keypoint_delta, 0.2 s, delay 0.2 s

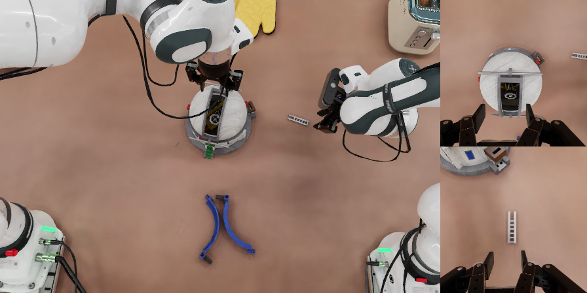R 306 1033 518, -35 93 12, 35 1 94, 46. L -16 856 520, 1 100 1, 97 0 -24, 65. Camera 1090, 0 92 38, 100 0 0

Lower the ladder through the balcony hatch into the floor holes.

R487508507495500502502499509 L500500500496500501505500499
